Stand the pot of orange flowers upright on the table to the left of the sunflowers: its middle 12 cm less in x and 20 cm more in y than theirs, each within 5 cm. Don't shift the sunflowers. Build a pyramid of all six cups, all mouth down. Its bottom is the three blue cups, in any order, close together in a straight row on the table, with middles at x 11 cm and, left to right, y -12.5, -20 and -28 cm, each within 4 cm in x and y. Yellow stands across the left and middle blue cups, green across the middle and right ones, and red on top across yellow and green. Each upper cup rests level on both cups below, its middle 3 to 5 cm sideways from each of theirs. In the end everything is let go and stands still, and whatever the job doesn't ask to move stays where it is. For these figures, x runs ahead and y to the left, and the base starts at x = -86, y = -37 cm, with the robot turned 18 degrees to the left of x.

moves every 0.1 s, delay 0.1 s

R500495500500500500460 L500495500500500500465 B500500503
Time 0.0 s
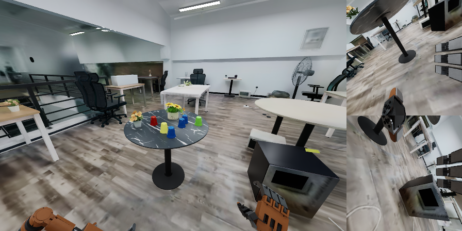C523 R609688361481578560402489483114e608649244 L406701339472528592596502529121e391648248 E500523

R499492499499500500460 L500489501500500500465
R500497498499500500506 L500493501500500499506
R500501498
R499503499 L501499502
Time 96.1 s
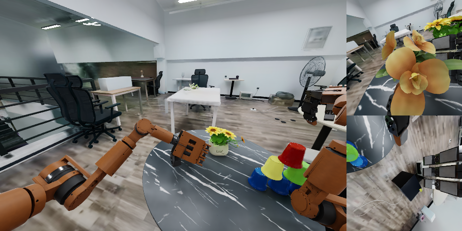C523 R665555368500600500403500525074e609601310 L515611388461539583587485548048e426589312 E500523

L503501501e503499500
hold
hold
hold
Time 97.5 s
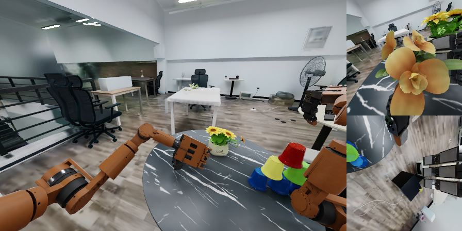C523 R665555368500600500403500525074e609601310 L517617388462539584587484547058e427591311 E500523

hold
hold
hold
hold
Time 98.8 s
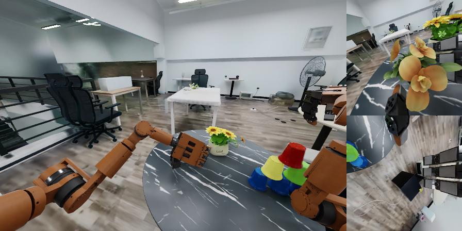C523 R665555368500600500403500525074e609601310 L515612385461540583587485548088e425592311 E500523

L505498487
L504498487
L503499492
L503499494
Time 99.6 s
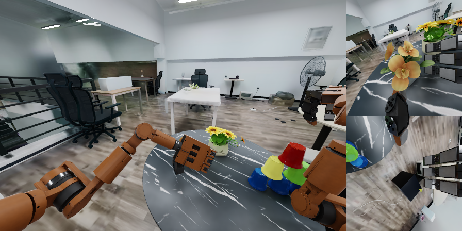C523 R665555368500600500403500525074e609601310 L518611376461540583587485548087e425595310 E500523

L503499494
L502499494
L502499494
L502499495
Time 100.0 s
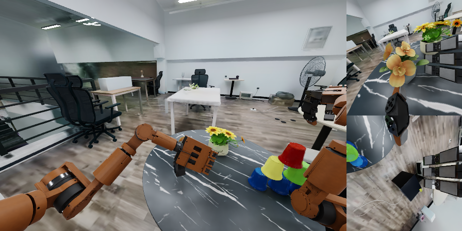C523 R665555368500600500403500525074e609601310 L518610374461540583587485548087e425595309 E500523

L501499497
L502495496
L503490493
L503488493
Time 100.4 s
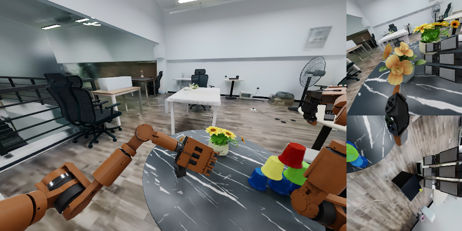C523 R665555368500600500403500525074e609601310 L519609372461540583586485548087e425595309 E500523

L502493496
L501498499
hold
hold
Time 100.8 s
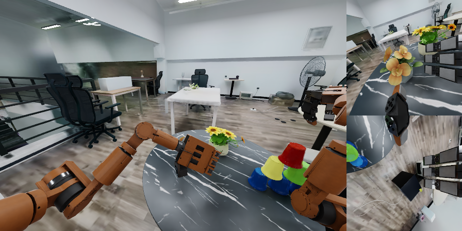C523 R665555368500600500403500525074e609601310 L520607370461540583587485548087e425594310 E500523

L501495491500502499500e499501500
L502483469499507498500e496502500
L501472444499512498500e494502501
L496469428500515499500e493503501
L489473424501517501500e493503500
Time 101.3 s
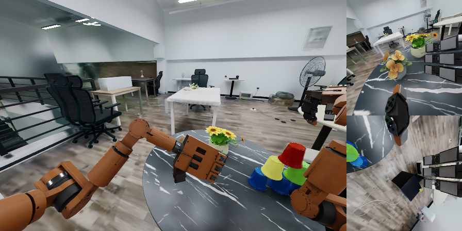C523 R665555368500600500403500525074e609601310 L520596349475541588592483534087e423595310 E500523

L484483435501515502500e494503500
L487492458501510502500e495503500
L495497484501504500500e498501500
L499499497
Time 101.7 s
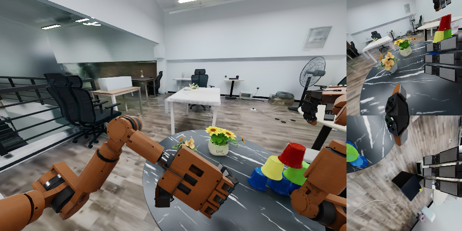C523 R665555368500600500403500525074e609601310 L515592330488540591597485519087e421596310 E500523

hold
hold
hold
hold
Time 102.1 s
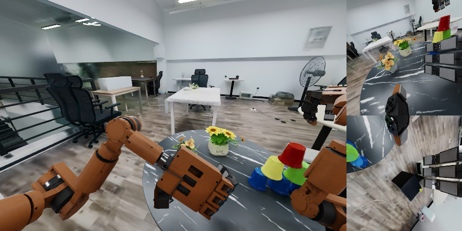C523 R665555368500600500403500525074e609601310 L515592330488540591597485519087e421596310 E500523

hold
hold
hold
hold
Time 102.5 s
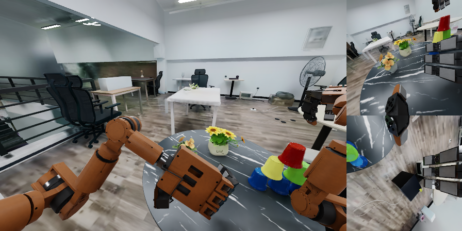C523 R665555368500600500403500525074e609601310 L515592330488540591597485519087e421596310 E500523

hold
hold
hold
hold
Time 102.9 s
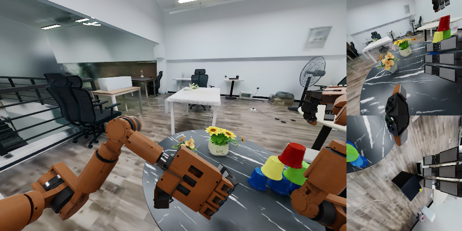C523 R665555368500600500403500525074e609601310 L515592330488540591597485519087e421596310 E500523

done
